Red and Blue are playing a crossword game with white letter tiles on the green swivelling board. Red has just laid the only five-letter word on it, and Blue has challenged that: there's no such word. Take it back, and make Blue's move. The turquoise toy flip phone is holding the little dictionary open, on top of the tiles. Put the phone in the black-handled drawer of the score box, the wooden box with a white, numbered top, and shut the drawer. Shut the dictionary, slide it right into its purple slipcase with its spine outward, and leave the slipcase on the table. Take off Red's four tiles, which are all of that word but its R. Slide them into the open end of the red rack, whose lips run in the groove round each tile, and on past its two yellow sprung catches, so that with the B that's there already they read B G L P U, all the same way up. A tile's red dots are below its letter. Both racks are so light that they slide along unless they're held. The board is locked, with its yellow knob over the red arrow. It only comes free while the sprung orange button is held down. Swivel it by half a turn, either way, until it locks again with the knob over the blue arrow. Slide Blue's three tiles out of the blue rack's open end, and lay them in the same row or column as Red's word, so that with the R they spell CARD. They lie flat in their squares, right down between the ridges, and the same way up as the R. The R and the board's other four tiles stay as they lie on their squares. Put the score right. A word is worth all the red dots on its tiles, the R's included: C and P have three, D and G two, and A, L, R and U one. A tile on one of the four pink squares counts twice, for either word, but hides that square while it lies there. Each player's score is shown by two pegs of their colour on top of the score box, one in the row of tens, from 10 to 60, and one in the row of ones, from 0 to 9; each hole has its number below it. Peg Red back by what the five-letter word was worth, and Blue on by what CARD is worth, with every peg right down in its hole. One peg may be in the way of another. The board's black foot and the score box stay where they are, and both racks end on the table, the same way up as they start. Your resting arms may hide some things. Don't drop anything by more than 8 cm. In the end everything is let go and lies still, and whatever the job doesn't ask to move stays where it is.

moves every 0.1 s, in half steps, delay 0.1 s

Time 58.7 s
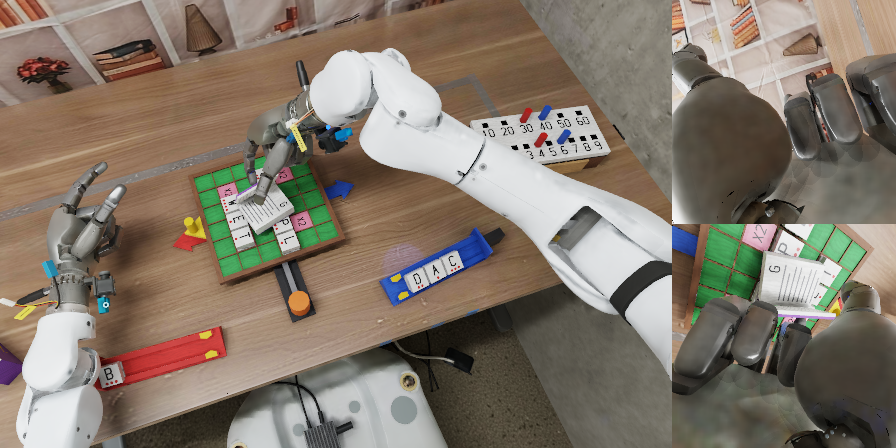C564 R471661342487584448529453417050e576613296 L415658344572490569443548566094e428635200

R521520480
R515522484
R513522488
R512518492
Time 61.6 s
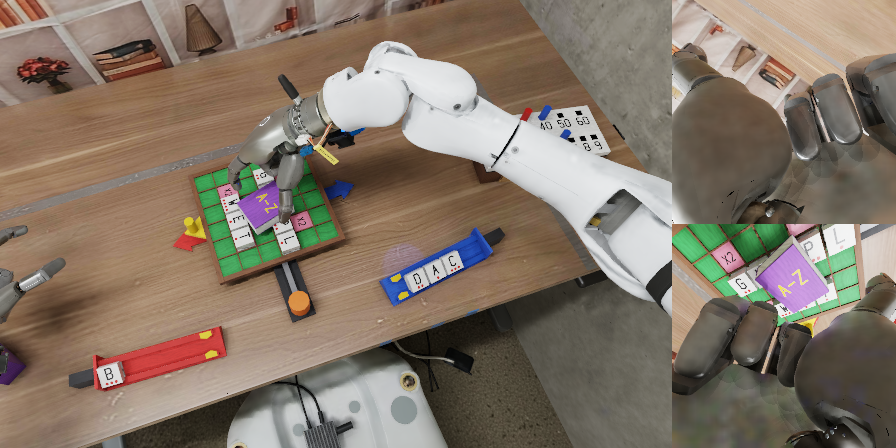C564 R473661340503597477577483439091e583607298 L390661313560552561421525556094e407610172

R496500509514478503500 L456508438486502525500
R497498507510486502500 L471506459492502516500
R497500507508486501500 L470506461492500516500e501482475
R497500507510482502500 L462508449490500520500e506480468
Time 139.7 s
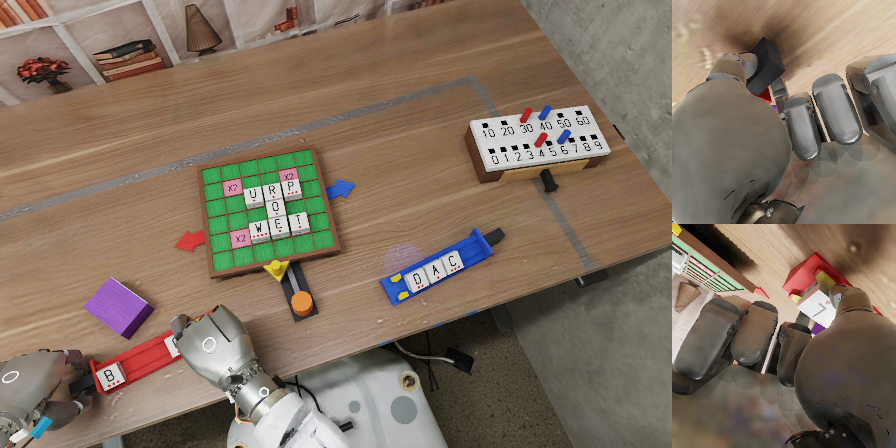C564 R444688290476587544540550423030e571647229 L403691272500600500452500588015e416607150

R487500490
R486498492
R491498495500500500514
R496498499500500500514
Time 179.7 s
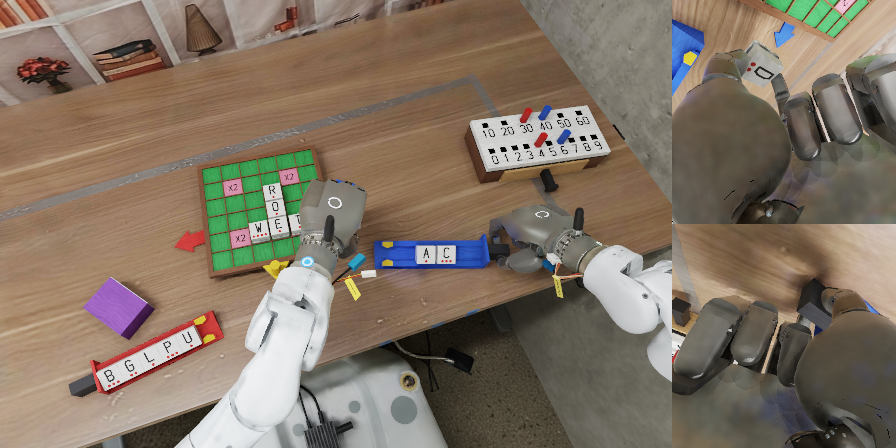C564 R574691330499600500500500400016e634611220 L505670336496595531493469595029e439638214

L448480546478490502500
L445486547474490501500
L444484549480490501500
L446484552480490501500
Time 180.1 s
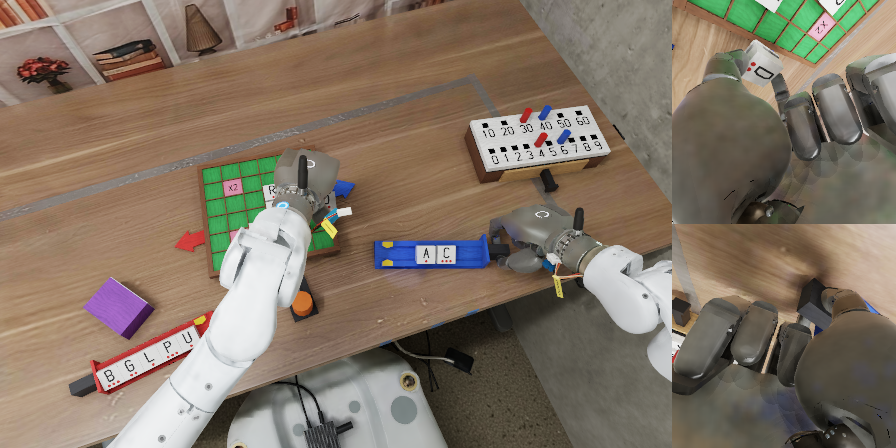C564 R574691330499600500500500400016e634611220 L495668344494599513486486598029e439633226

L444492549474490501500
L447488548478490502500
L455498543484490502500
L466514532484494502500
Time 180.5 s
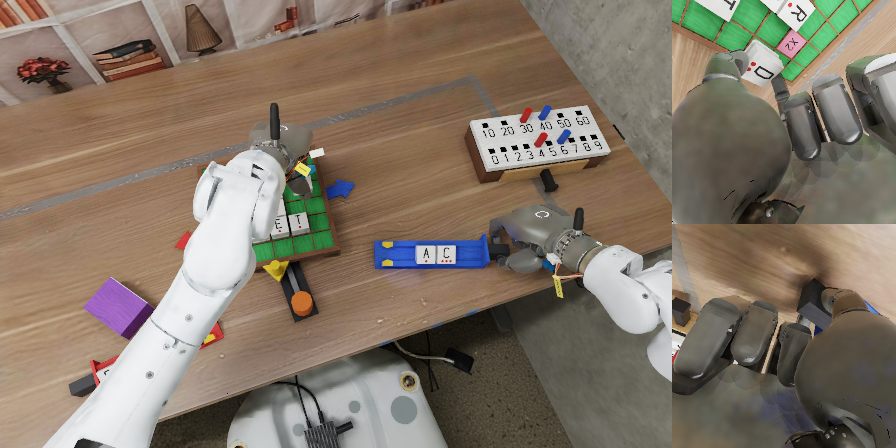C564 R574691330499600500500500400016e634611220 L485667352493600497480501598029e439625237

L472520523487494501500
L480510518491496501500
L491512512
L496514509
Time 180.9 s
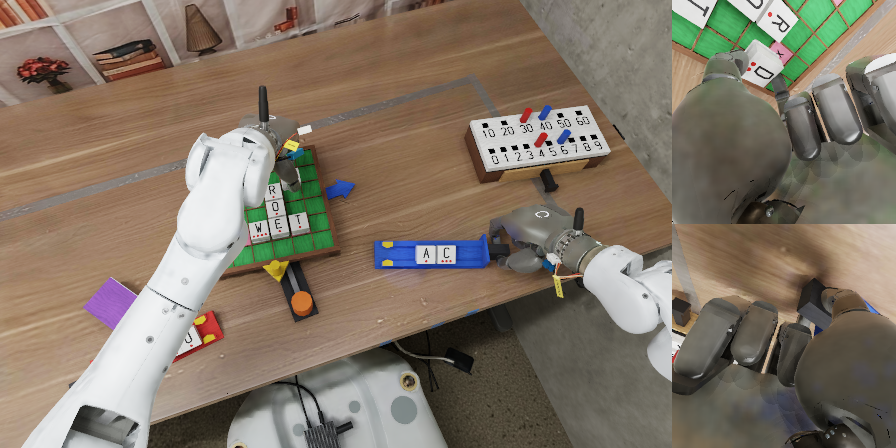C564 R574691330499600500500500400016e634611220 L480670356492599489477509597029e441621243

L499516508
L500516504
L500514504
L500514504
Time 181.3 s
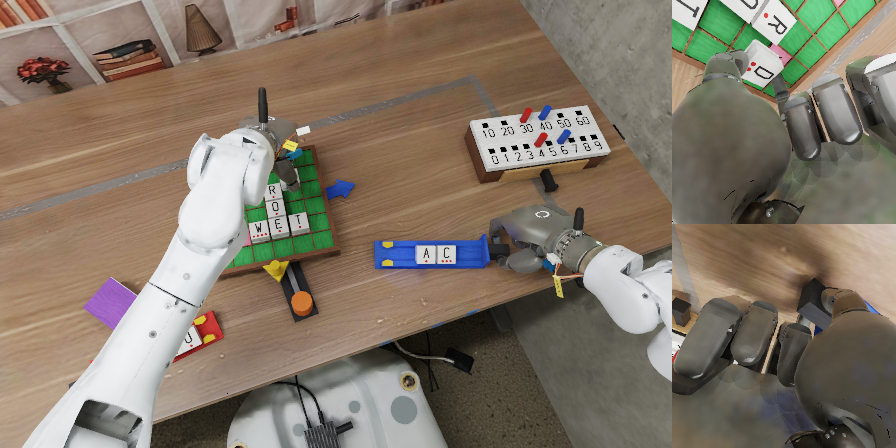C564 R574691330499600500500500400016e634611220 L480673358492599488476510597029e442621244

L502516505
L502510505498500499500
L501504503
hold
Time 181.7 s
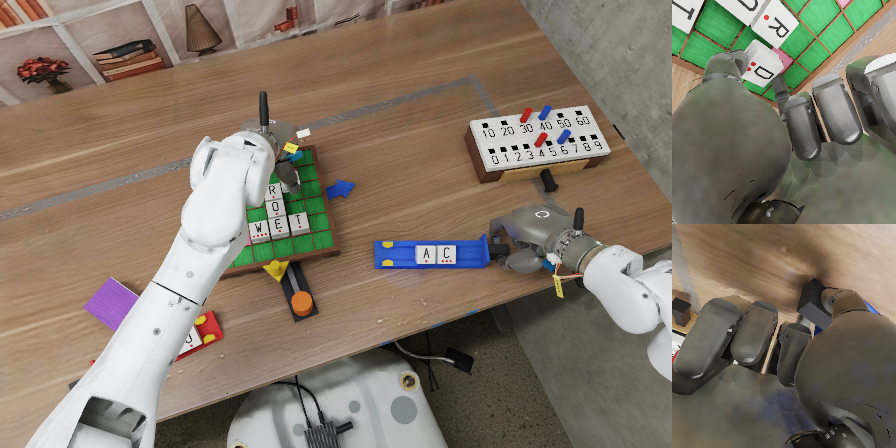C564 R574691330499600500500500400016e634611220 L480676359493599488476510597029e442621244

hold
hold
L503510497
L507520494502498501500
L505522493
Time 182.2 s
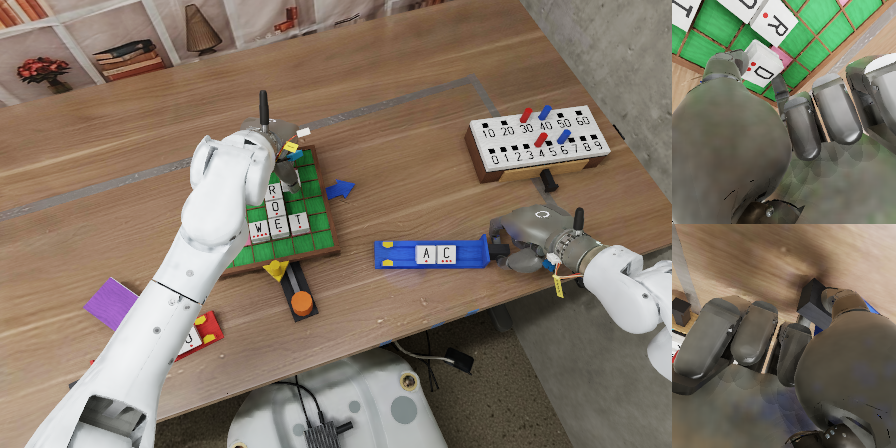C564 R574691330499600500500500400016e634611220 L480676359492599488476510597029e443621244

L504522491
L498518495
L496516494
L497516497
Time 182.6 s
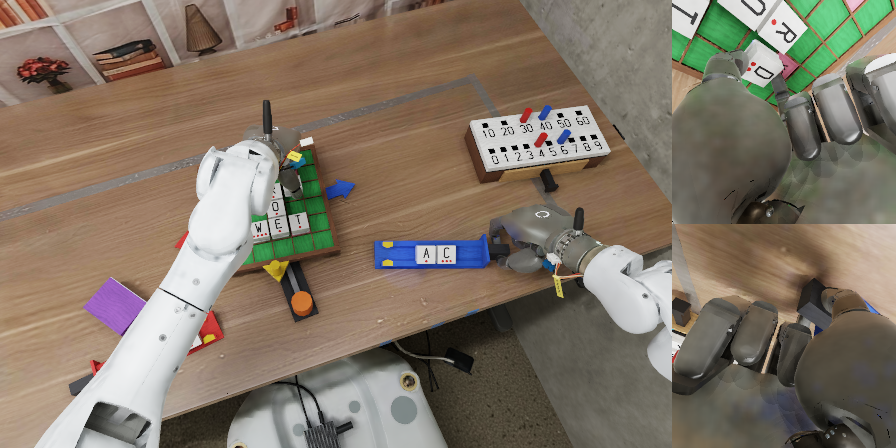C564 R574691330499600500500500400016e634611220 L481679358493599488476510597029e443622243

L498514499
L498510499
L500506500
L504504501
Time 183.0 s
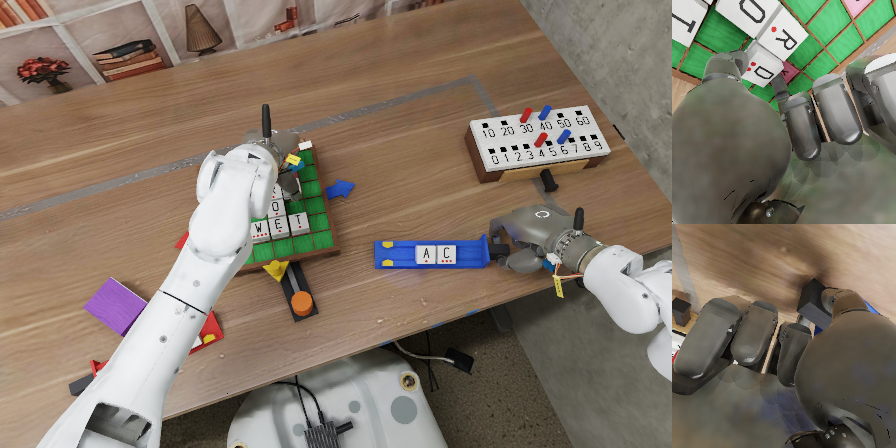C564 R574691330499600500500500400016e634611220 L480681358492599488475510596029e443622243

L507504505
L507502509
L505500508
L507500505500500500515
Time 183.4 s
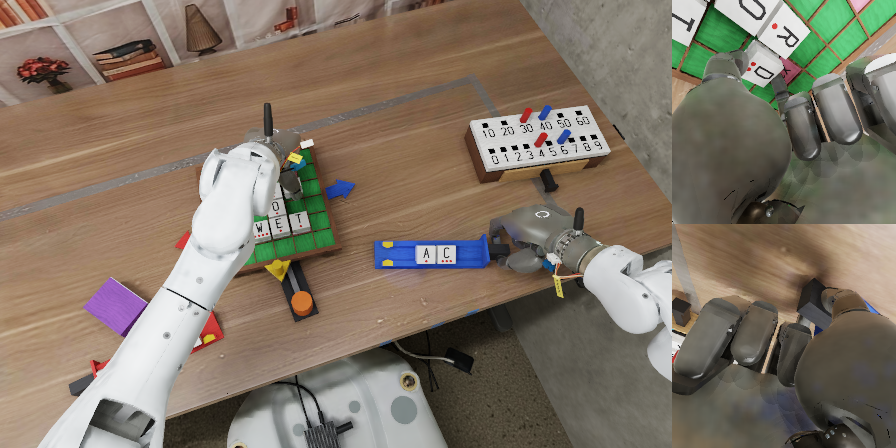C564 R574691330499600500500500400016e634611220 L480681359492599488475510596029e444622244

L507500503500500500515
L506502500500500500509
hold
hold
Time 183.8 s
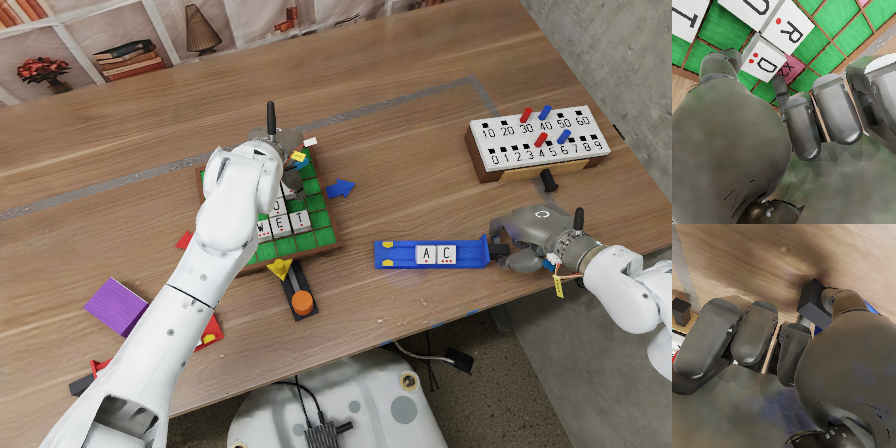C564 R574691330499600500500500400016e634611220 L482681359493599488475510596039e445622245

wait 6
L501478503
L502454507
L508422501506502500500
L513406490511504500500
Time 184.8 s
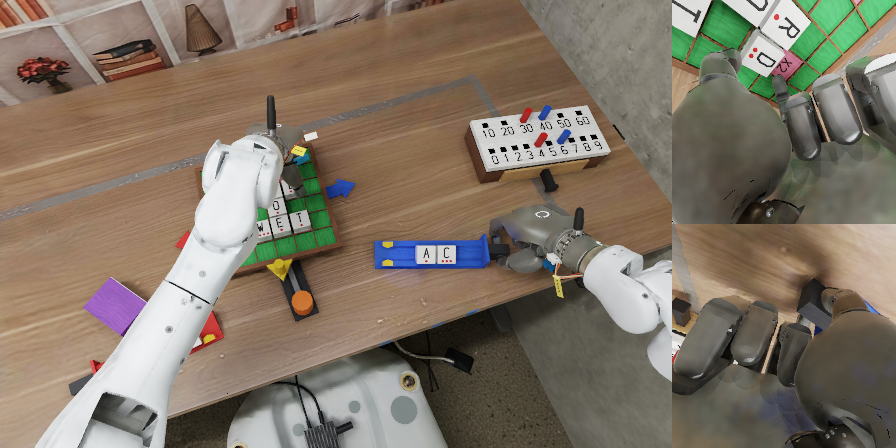C564 R574691330499600500500500400016e634611220 L482677359492599487475510596040e444621245

L537434476516508498500
L556468466520508499500
L569490456518508498500
L574500454518510498500
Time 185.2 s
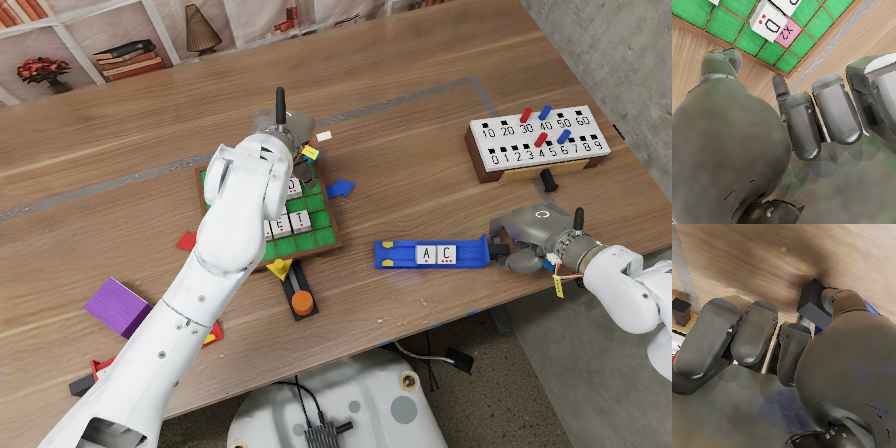C564 R574691330499600500500500400016e634611220 L489665355492600499479499598040e442625240

L571504457520510499500
L570510452518510498500
L548510465510506497500
L548508469511506498500
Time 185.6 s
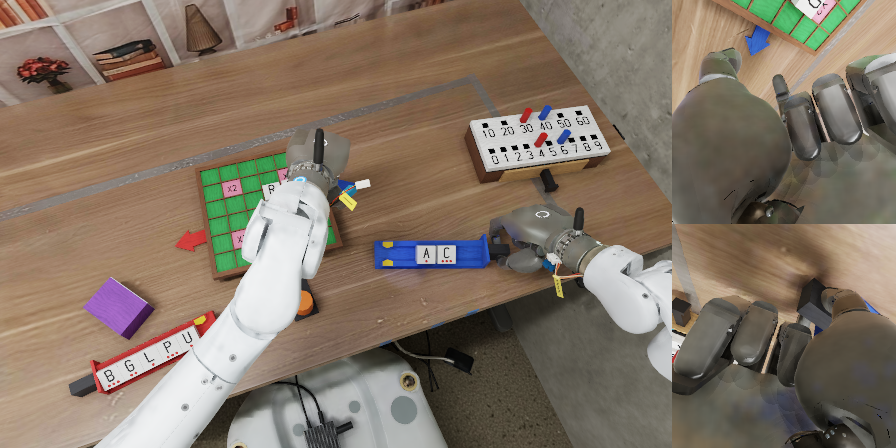C564 R574691330499600500500500400016e634611220 L501665348493599513484486598040e444632231

L556504472518506498500
L574510458518510498500
L548512469509508499500
L548508471509506499500
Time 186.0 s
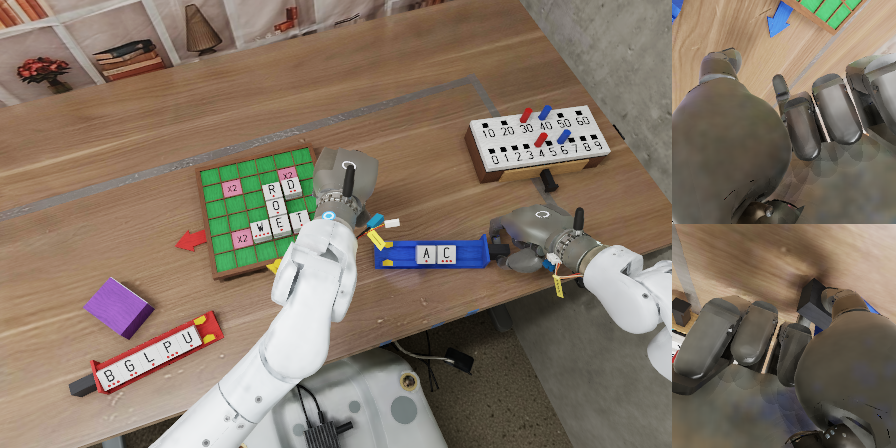C564 R574691330499600500500500400016e634611220 L512666342494597524489475596040e446636225

L554504472515506499500
L576510459518510498500
L550510470510508497500
L546510471510506497500
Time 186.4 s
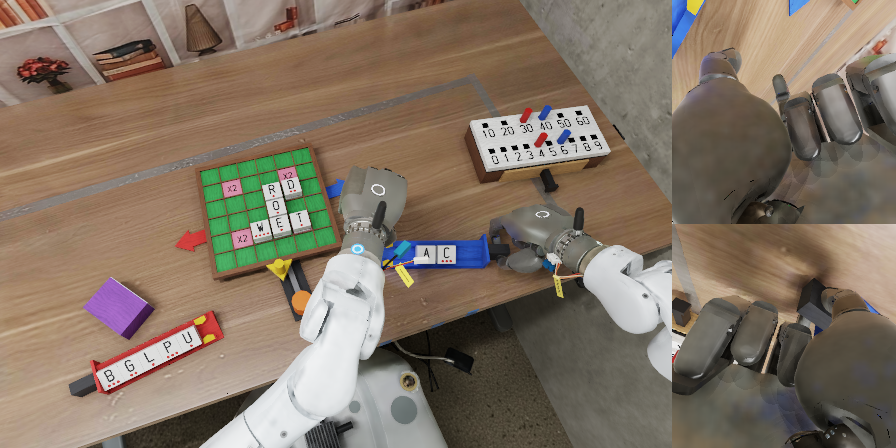C564 R574691330499600500500500400016e634611220 L522666337495594535493465593040e450639220

L553508469517506500500
L568518458515508499500
L562534456511508498500
L548540461511506498500
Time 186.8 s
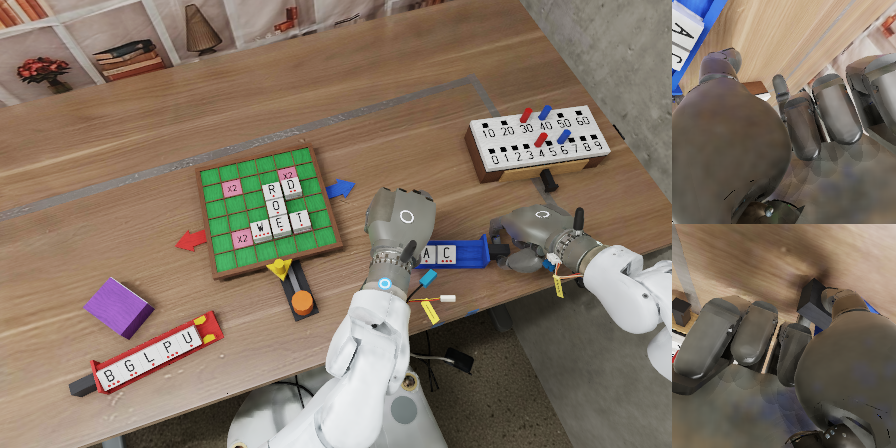C564 R574691330499600500500500400016e634611220 L532667332497589545496455589040e453641215

L531538469506504500500
L519538478
L514532486
L512534485
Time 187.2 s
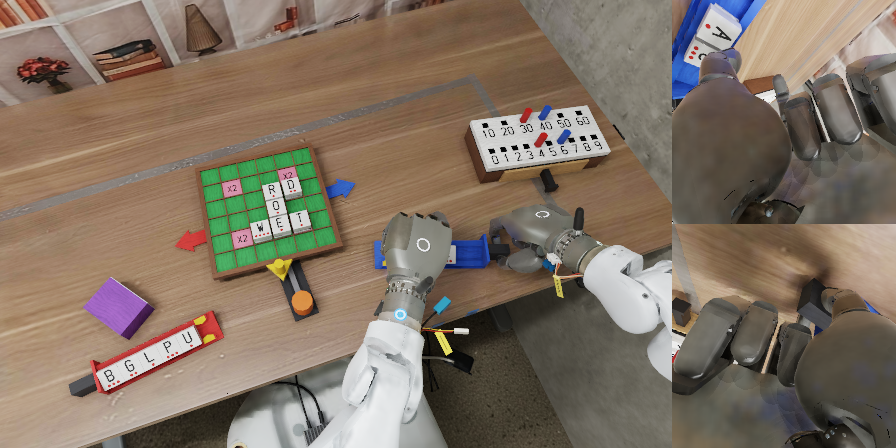C564 R574691330499600500500500400016e634611220 L537674327499587550498450587040e456643210

L508522490
L505518493
L506516496503500499500
L507520494
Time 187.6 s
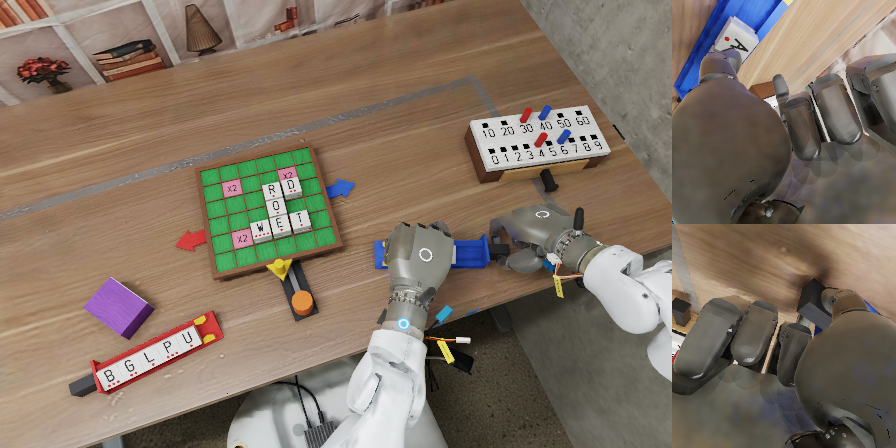C564 R574691330499600500500500400016e634611220 L539678326499587550498450587040e458644209

L507520494
L506518496
L506516496
L504514495
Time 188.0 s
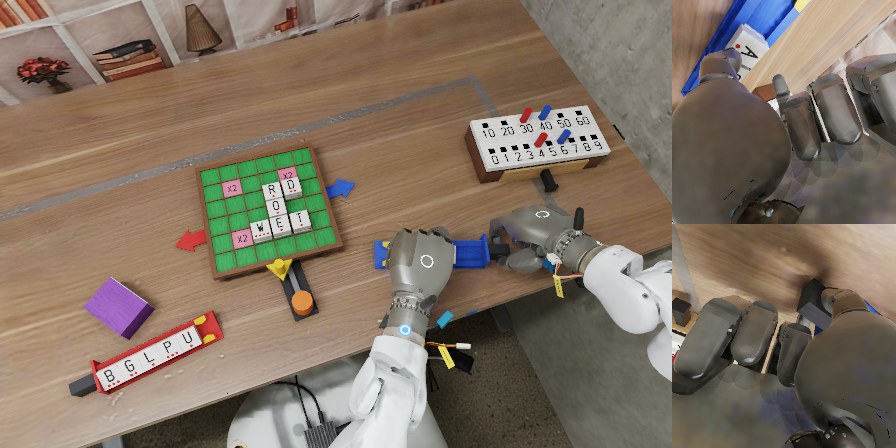C564 R574691330499600500500500400016e634611220 L540681325499586551498449586040e459644208

L503508497
L503504499
hold
hold
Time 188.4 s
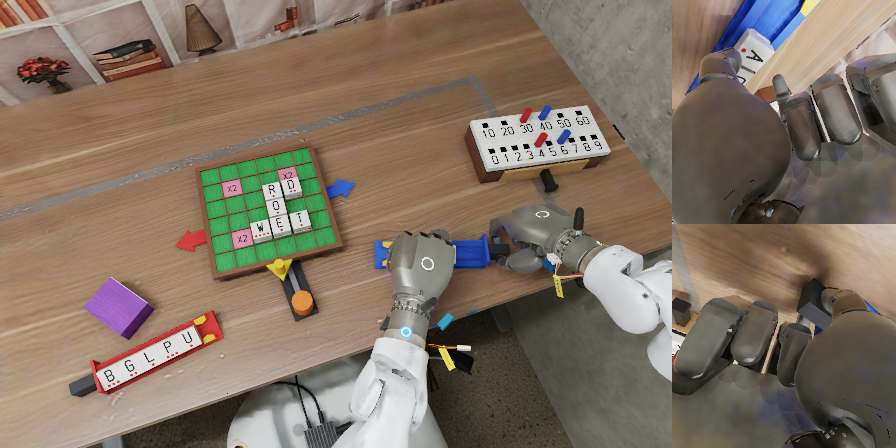C564 R574691330499600500500500400016e634611220 L540683325499586550498449586040e460644208

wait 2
L499512502
L498522506500502500500
L498528512
L498526516
L499512514500500500481
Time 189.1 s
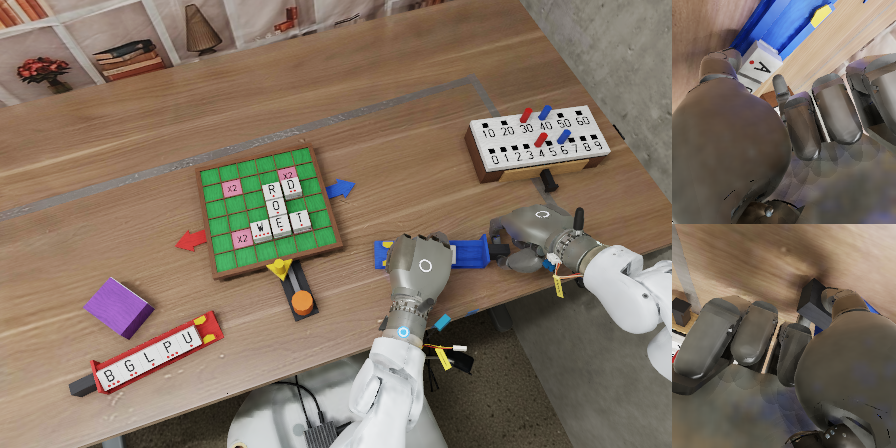C564 R574691330499600500500500400016e634611220 L540687325500586550499450586040e461644208

L499502508500500500481
L499500504500500500492
hold
hold
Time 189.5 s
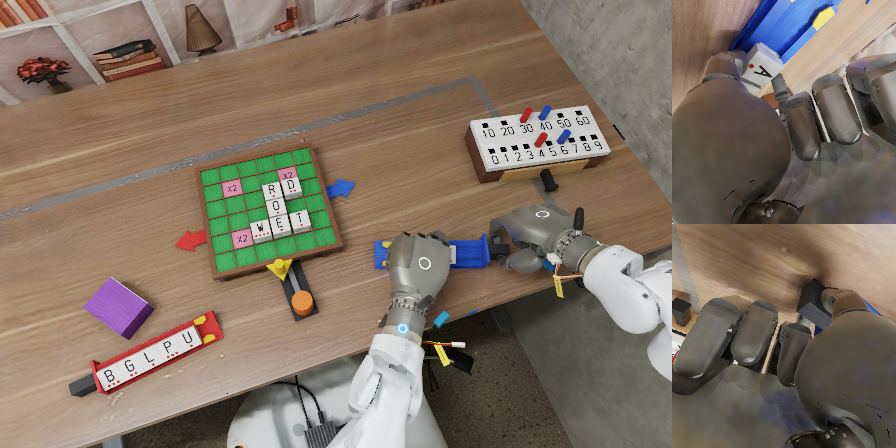C564 R574691330499600500500500400016e634611220 L541688327500586550499450586029e461644209

hold
L476500501500500500506
L454500502
L439500502
L439500502
L441500503
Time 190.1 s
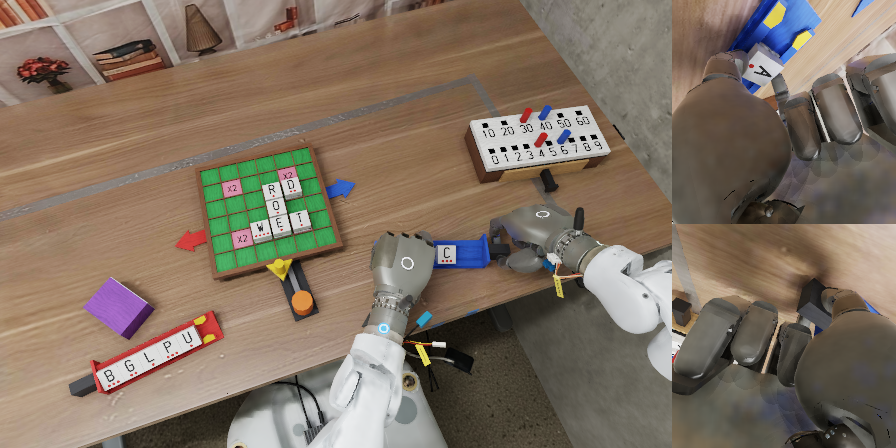C564 R574691330499600500500500400016e634611220 L533688327501586550499450586029e455644208

L444500502
L446500501
L448500501
L448500501
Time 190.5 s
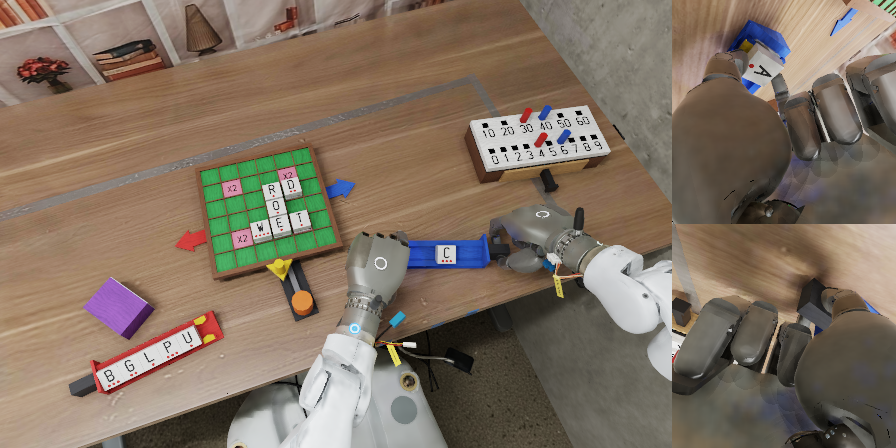C564 R574691330499600500500500400016e634611220 L524688326501586550499450586029e448643205

L448500501
L455482510
L463466518
L470424527494496498500
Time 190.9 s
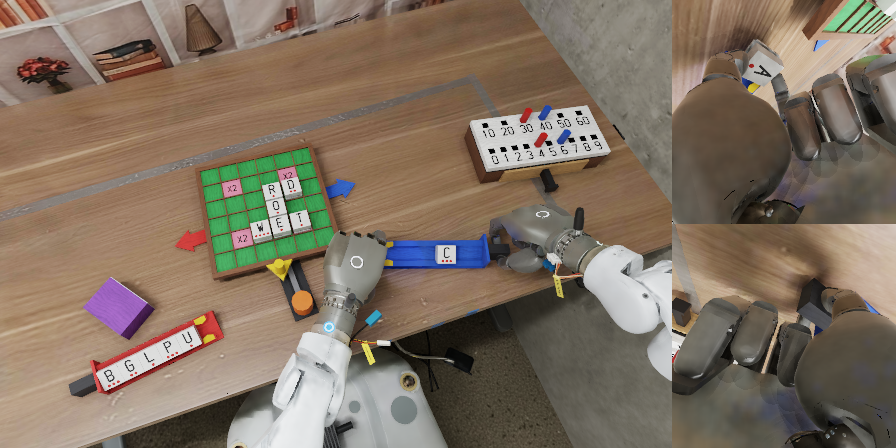C564 R574691330499600500500500400016e634611220 L515687327500587550499450587029e442641204

L475398531486494497500
L464404537485494494500
L449430538486494492500
L434454537483492493500
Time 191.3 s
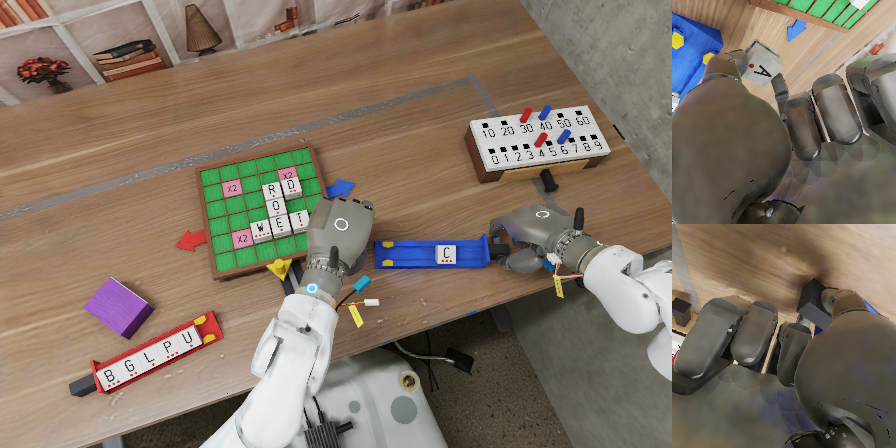C564 R574691330499600500500500400016e634611220 L509673332501592539494461592029e437638209

L458466526491494496500
L454476525491494496500
L443492521483494495500
L421488532483490495500
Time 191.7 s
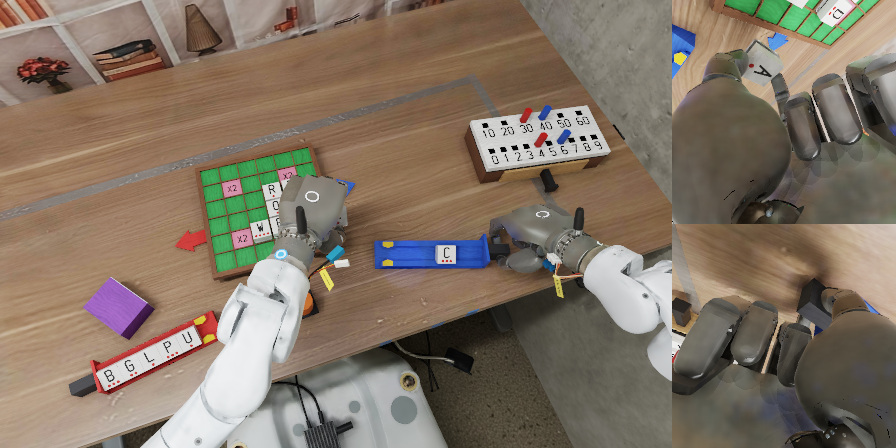C564 R574691330499600500500500400016e634611220 L500669336504596529489472595029e433635213

L440486526490492498500
L445490526490494498500
L440494526483494495500
L420490535483490495500
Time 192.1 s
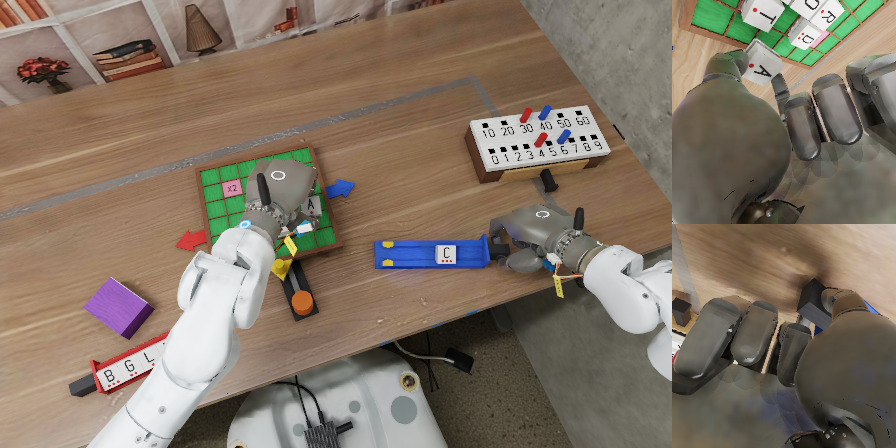C564 R574691330499600500500500400016e634611220 L488668341506598518484483597029e429632217

L442488529490492498500
L443492525488494498500
L440496526483494495500
L421490538483490495500
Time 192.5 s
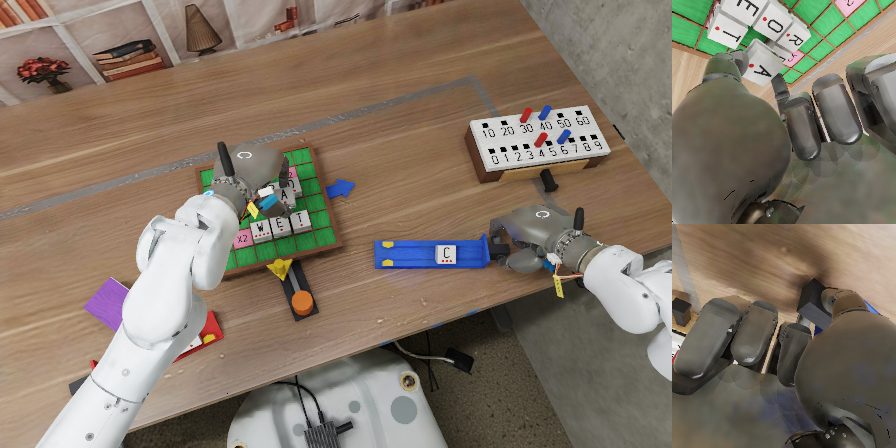C564 R574691330499600500500500400016e634611220 L475668346509599505479497598029e426627223

L443488529489492496500
L457504522490494498500
L466518517490496498500
L464520516490496498500
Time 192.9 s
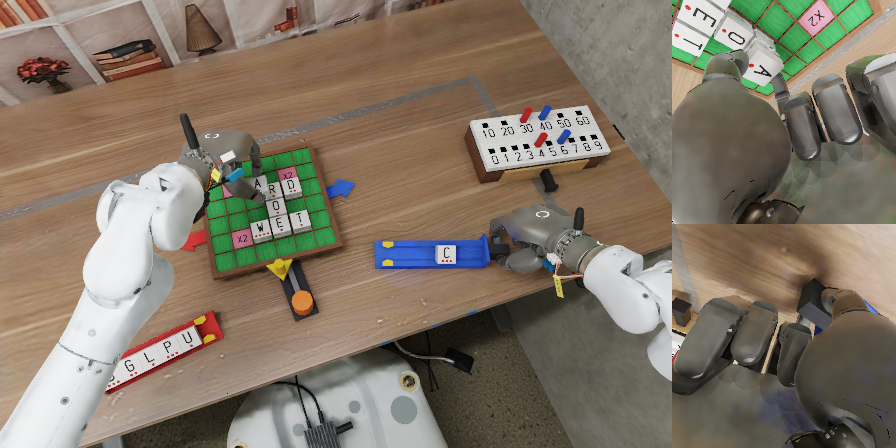C564 R574691330499600500500500400016e634611220 L467668350511599498475505597029e425623228

L472514513493496497500
L485514511
L495516509
L500516506
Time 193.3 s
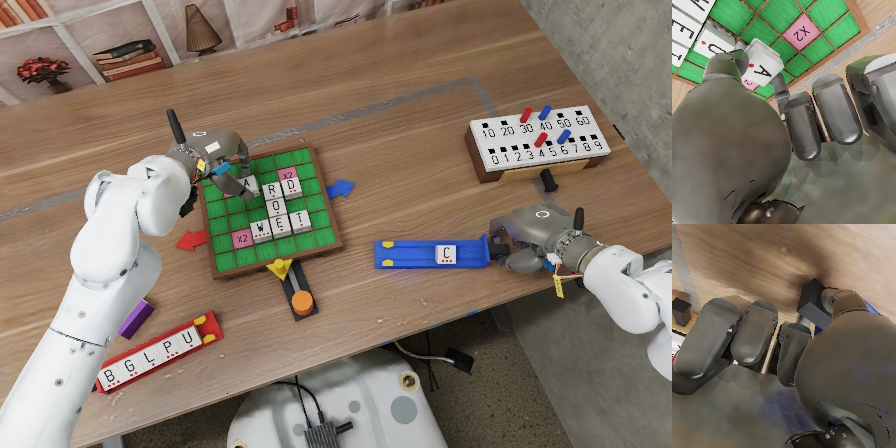C564 R574691330499600500500500400016e634611220 L462671352513599494473509596029e425622231

L500514506
L500514506
L500514506498500499500
L500514506
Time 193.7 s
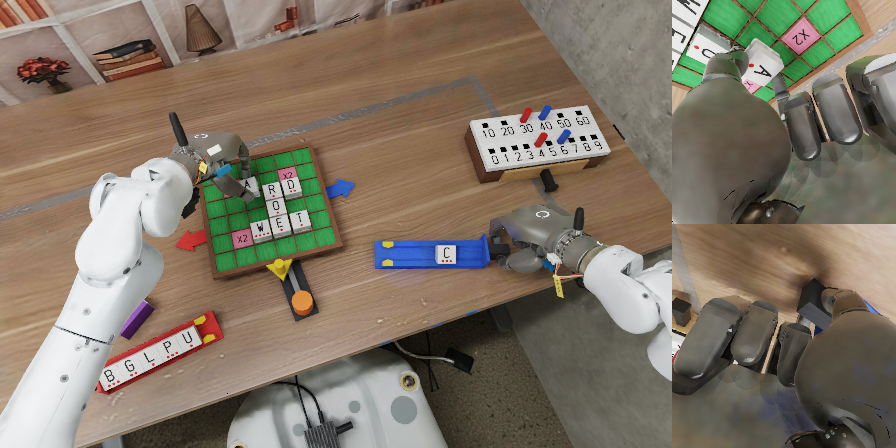C564 R574691330499600500500500400016e634611220 L462674353513599494473510596029e426622232

L500508506
hold
hold
hold
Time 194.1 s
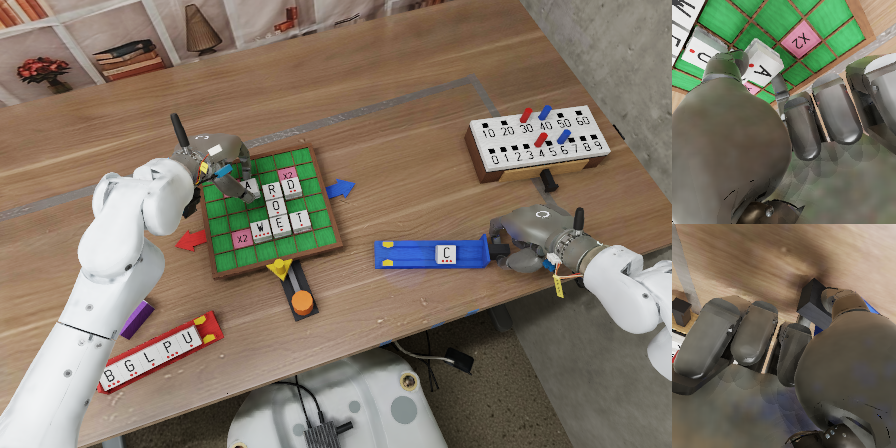C564 R574691330499600500500500400016e634611220 L461676354513599493473510596029e426622233

hold
L505510498
L508520495498498499500
L505520493
L505520493
L503518497
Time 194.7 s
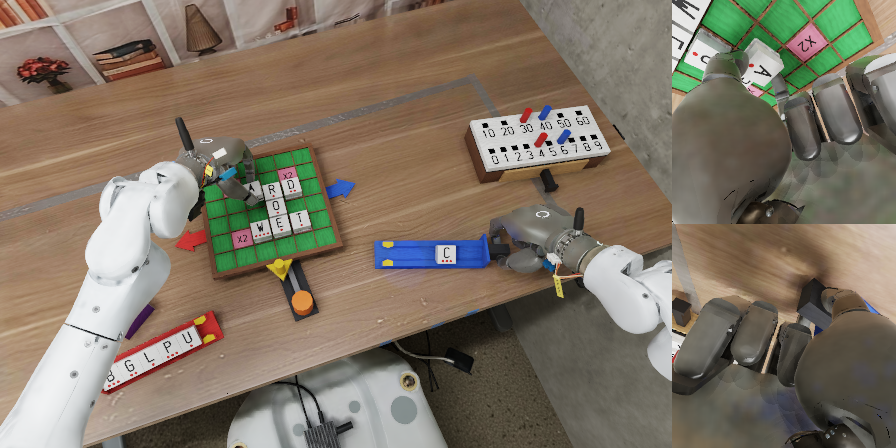C564 R574691330499600500500500400016e634611220 L463678354514599493472511596029e427622233

L503518497
L501516498
L500514500
L501510498
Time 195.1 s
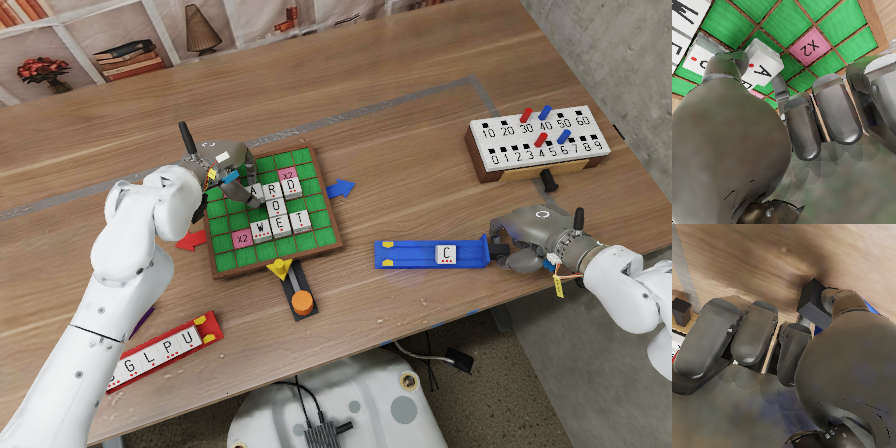C564 R574691330499600500500500400016e634611220 L463680354514599493472511595029e428623233

L501506498
L496504500
L493504502
L489502502
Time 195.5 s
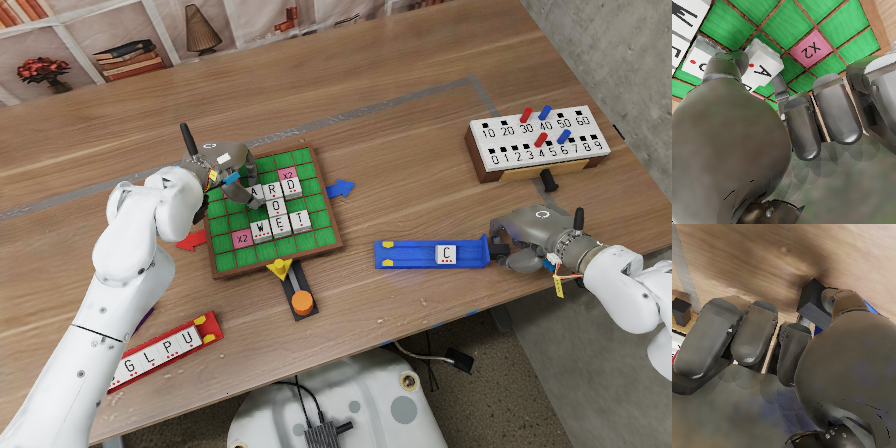C564 R574691330499600500500500400016e634611220 L463681354514599492472511595029e428623233

L488500504
L490500503500498500516
L490502503502498501516
L491502501502498501509
